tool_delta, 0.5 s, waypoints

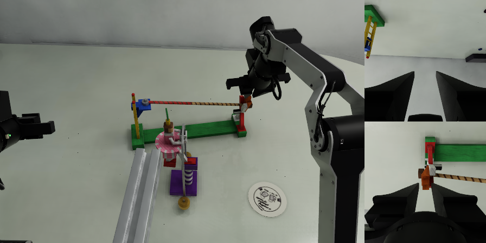R 193 563 605, -5 94 35, -99 1 -15, 22. L -326 451 407, -6 58 81, -100 0 -7, 35. Camera 708, 0 75 67, 100 0 0

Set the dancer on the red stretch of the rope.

R609451371514463519501 L524343468506474501501
